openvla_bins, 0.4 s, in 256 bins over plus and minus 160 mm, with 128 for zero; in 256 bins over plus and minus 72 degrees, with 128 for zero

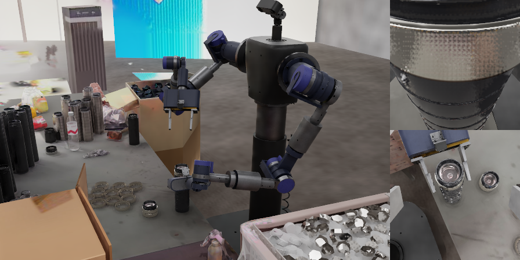R -64 -14 1848, -4 95 -31, -100 -2 7, 83. L -56 215 1830, -24 4 97, 96 -10 24, 87. Camera 974, 0 -94 -34

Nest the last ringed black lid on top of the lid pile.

129 239 98 129 122 127 238 128 128 128 128 128 128 246
